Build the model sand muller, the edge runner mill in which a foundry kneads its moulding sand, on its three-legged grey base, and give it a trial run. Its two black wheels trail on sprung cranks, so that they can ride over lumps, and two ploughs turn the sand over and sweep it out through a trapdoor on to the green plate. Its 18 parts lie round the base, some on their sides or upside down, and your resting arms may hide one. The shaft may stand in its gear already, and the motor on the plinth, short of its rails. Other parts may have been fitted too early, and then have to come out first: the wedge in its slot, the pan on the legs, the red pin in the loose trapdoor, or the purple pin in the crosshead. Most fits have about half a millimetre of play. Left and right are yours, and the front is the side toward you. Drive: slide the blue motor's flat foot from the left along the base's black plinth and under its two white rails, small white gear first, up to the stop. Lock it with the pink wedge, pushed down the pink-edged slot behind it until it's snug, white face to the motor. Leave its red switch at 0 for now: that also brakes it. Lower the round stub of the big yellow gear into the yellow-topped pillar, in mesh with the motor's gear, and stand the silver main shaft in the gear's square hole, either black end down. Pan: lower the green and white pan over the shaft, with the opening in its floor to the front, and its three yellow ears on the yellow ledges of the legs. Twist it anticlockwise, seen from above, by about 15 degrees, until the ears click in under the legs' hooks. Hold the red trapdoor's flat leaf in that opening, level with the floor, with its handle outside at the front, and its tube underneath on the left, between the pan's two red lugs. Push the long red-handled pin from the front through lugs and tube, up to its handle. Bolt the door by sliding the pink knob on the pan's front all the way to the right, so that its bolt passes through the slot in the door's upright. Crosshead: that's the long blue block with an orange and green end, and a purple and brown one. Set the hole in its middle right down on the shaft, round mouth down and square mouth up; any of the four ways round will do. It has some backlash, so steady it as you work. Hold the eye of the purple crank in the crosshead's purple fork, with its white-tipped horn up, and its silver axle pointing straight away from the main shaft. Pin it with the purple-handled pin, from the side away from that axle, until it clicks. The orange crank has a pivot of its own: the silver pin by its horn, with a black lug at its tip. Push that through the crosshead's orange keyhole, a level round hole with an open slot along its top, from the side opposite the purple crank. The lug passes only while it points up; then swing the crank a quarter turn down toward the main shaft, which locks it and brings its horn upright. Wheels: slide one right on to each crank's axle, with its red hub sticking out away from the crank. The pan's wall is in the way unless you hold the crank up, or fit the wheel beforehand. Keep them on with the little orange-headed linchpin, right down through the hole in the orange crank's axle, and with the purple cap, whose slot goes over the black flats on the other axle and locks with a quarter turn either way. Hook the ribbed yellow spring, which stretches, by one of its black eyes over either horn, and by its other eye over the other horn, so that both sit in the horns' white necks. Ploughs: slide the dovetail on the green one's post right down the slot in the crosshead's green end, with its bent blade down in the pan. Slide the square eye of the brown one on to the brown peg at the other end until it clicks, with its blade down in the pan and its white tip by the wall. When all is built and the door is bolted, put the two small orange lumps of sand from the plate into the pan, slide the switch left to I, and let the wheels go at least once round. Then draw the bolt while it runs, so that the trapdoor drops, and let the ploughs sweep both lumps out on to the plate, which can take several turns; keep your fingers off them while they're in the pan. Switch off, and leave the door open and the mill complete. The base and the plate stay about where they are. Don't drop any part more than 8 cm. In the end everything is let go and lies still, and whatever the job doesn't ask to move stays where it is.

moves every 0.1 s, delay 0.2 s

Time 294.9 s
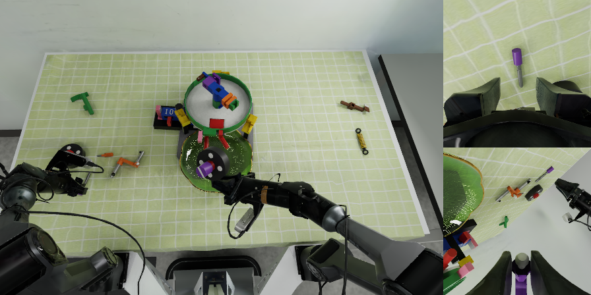C566 R501672301415543530449442437015 L395700305501597522404494529043

L497508495499495498500
L497507496499495498500
L497506496500495498500
L497506496500495498500
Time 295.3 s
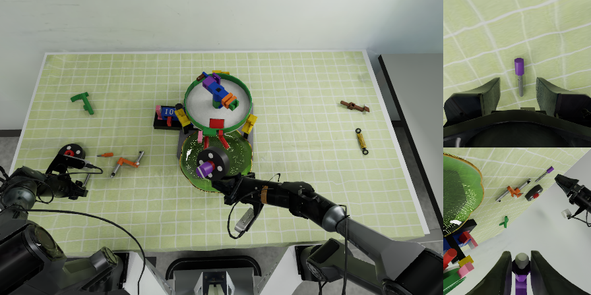C566 R501672301415543530449442437015 L394703303502598520403497524043

L498506496499496498500
L498504497
L499502499
hold
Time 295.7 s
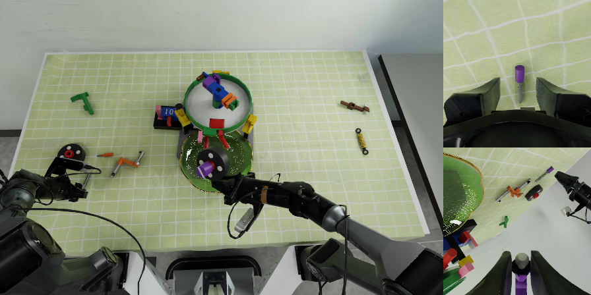C566 R501672301415543530449442437015 L394705301504598519402500520043

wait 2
L499503502
L500506502
L500506502
L500507502
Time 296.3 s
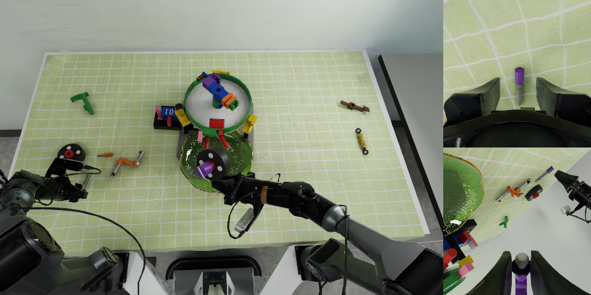C566 R501672301415543530449442437015 L394706301504598519402500519043

L500507503
L500506503
L500506503
L501507503
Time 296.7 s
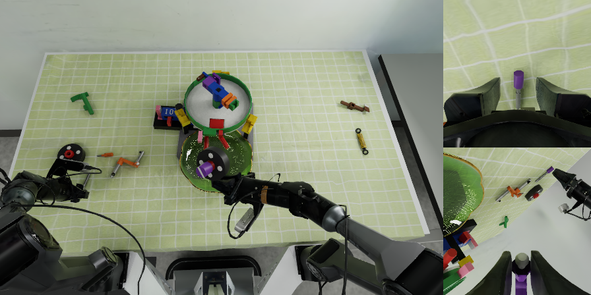C566 R501672301415543530449442437015 L393709301504598519401501516043

L502506503
L502506503
L502507503
L501506503
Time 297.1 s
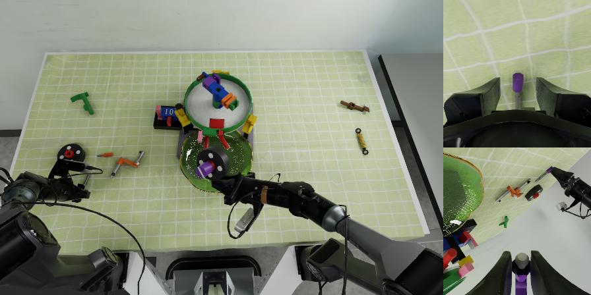C566 R501672301415543530449442437015 L393711302504598519401501516043

L501506503
L501507504
L502506503
L502504502
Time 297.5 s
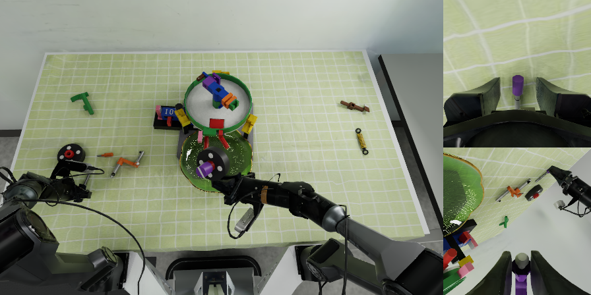C566 R501672301415543530449442437015 L393713302504598519401501516043

L502501502
L501500502
hold
hold
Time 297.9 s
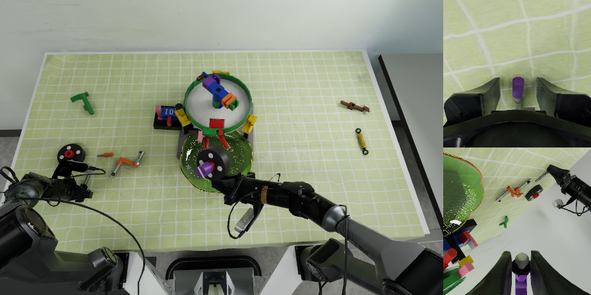C566 R501672301415543530449442437015 L393714303504598519401501516043

hold
hold
L500500501501500500460
L500500501501500500460
L500500500500500500473
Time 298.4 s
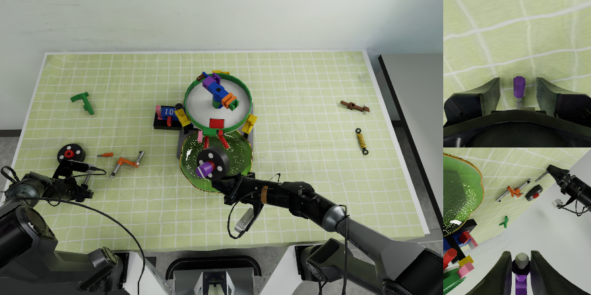C566 R501672301415543530449442437015 L394714303504598519402501518036

L500500499500500500488
L500500499500500500488
L500500499500500500488
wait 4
L500484499
L500469499
L491457499500496500490
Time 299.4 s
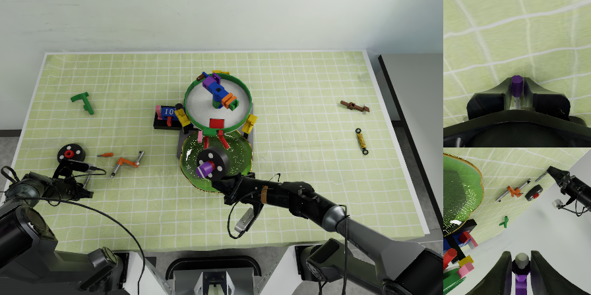C566 R501672301415543530449442437015 L394714303504598520402500518013

L481451499499491500490
L469462502499484500490
L461474505499479500490
L471486504499484500490
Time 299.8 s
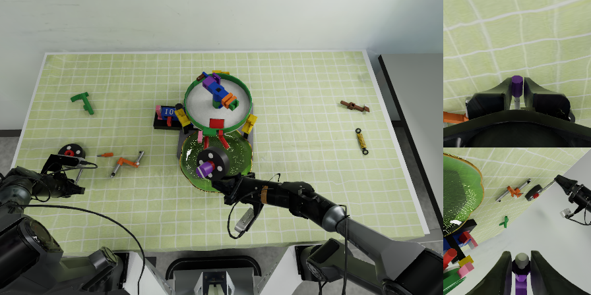C566 R501672301415543530449442437015 L390703303503598520401501512013

L469493505499483500490
L464496505499481500490
L472497505499485500490
L468498504499484500490
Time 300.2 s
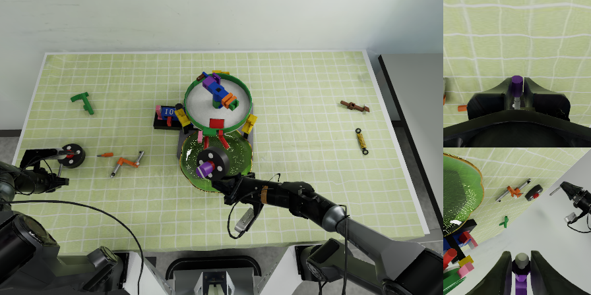C566 R501672301415543530449442437015 L380698305499598520400501492013

L464500504499481500490
L471500503500485501490
L470504502500485501490
L471508502501485501490
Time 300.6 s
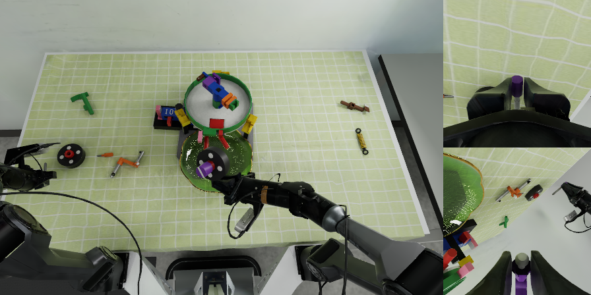C566 R501672301415543530449442437015 L370699306496598519404502473013

L468508503501485502490
L474504503501489503490
L483506503501494503490
L489509503501497503490
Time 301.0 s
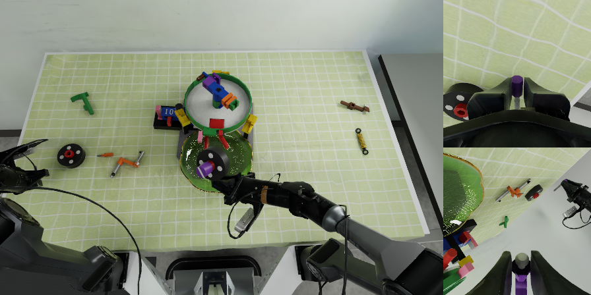C566 R501672301415543530449442437015 L363703306495598518409503459013

L491510503501498503490
L494510502
L496509501
L496509501
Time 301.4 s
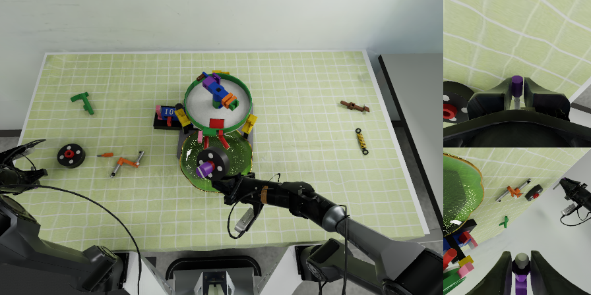C566 R501672301415543530449442437015 L360706306492598518410501456013

L496508502
L497508502502499501490
L497506502
L497503502
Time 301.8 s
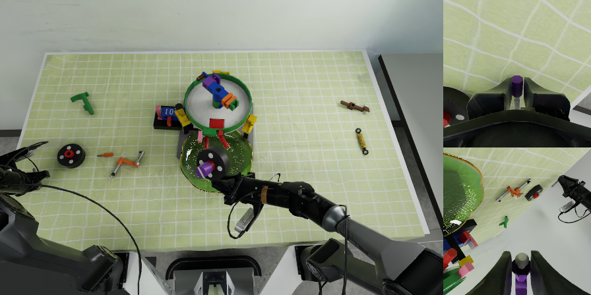C566 R501672301415543530449442437015 L360709306492598518411500455013

L497501502
L497499501
L497499501
L498500501
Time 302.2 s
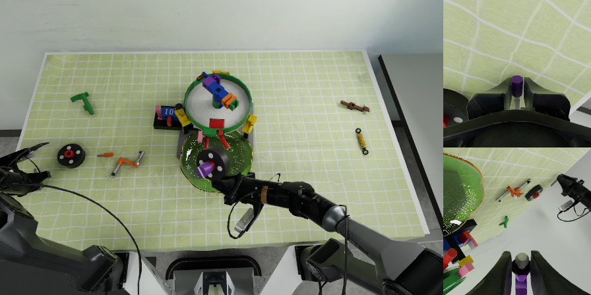C566 R501672301415543530449442437015 L360711306491598519411501455013

L498499501
L498499501
hold
hold
L499503500
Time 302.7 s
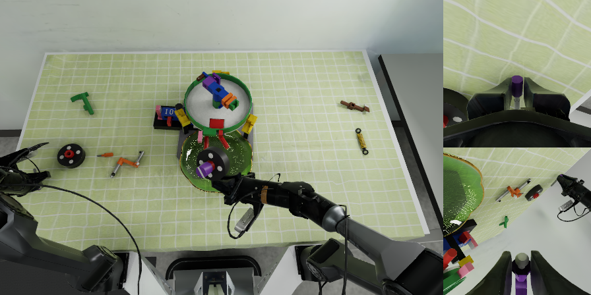C566 R501672301415543530449442437015 L359710306491598519411501454013

L498506500
L499506500
L500507500
L501508500
L501507499
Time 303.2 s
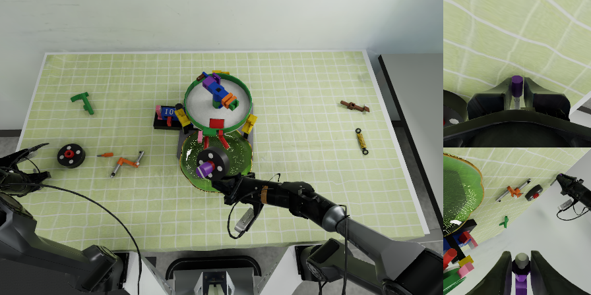C566 R501672301415543530449442437015 L359712307490598519411500454013

L501507499
L501507500
L501505500
L501504500
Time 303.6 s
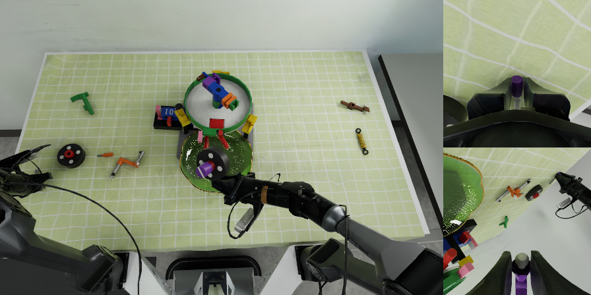C566 R501672301415543530449442437015 L359714307490598519411500454013

L502504499
L502504499
L502504498
L503504498
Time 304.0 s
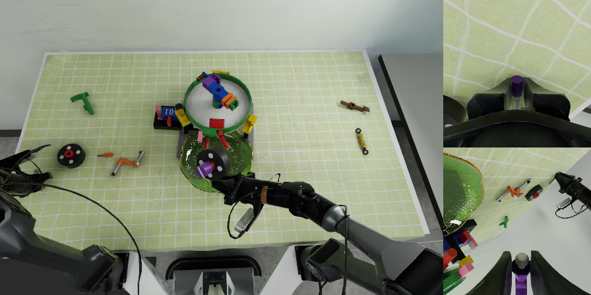C566 R501672301415543530449442437015 L358714307490597520411500454013

L503503498
L500500500500500500490
hold
hold
hold
L500500500500500500517
L500500500500500500517
L501500500500500500512
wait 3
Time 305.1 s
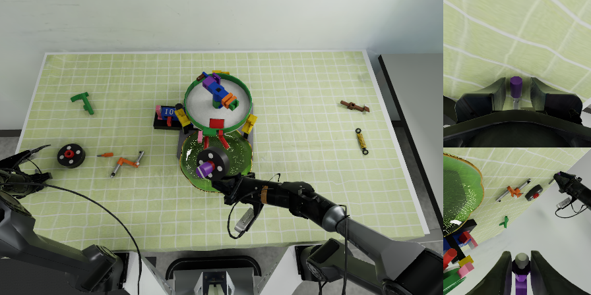C566 R501672301415543530449442437015 L358714307490597520411500454029

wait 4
L501489497
L502478495
L499465497502500503500
L494455500503501506500
L480451502506499513500
L470449503507498518500
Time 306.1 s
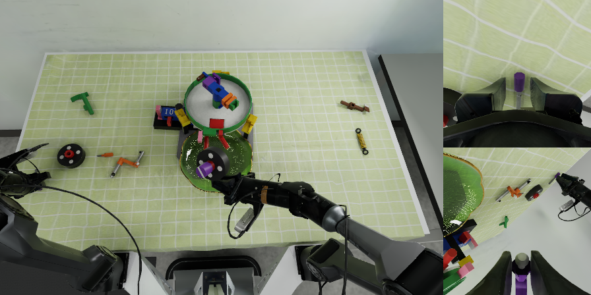C566 R501672301415543530449442437015 L359709306490597521411501454029

L461458496506495522500
L454467490505494524500
L464478491504495518500
L466485487503495518511
